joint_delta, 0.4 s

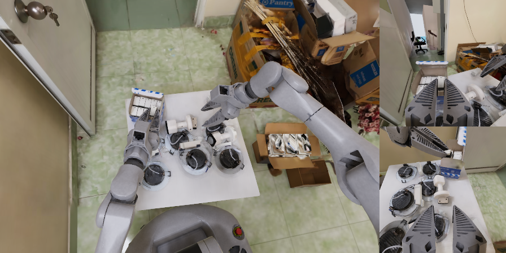R joints 5 -48 -60 -67 13 -26 67, 613 -235 85, 15 43 -89, 94 -33 0, 59. L joints 36 15 30 -95 -19 35 -1, 680 -42 122, 77 -47 -42, -52 -85 0, 21. Base. Camera 328 39 917, 30 -22 -93, -36 -93 11

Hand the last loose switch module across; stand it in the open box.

R497539492552493524478502 L500499504521504476496490 B500500500
